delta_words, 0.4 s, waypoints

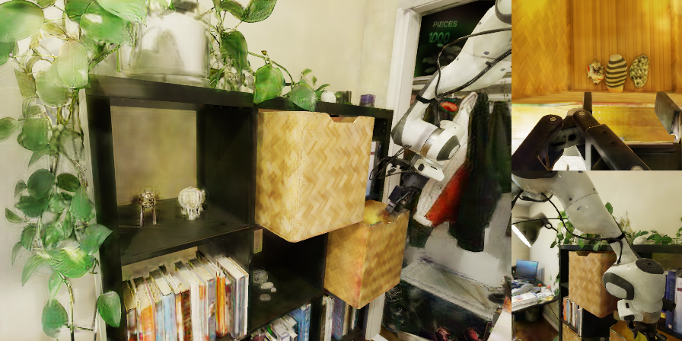R 521 299 901, -36 91 20, 80 19 57, 62. Camera 646, 1 18 98, 100 -3 0

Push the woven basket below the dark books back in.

R right 16 down 32 near 47 tipaway 11 cw 1 tipleft 4 close 1
